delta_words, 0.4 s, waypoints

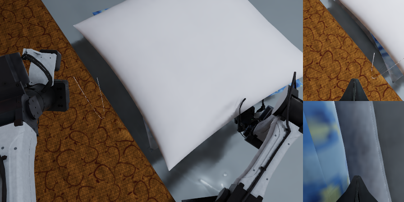R 320 1094 336, -24 64 73, 14 77 -63, 0. L -238 647 254, 8 83 55, 100 -5 -7, 0. Camera 1264, -2 95 32, 100 2 0

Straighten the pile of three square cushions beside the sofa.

R left 2 up 25 away 41 tipaway 5 ccw 7 L right 14 down 56 away 48 tipaway 7 cw 9 tipright 1
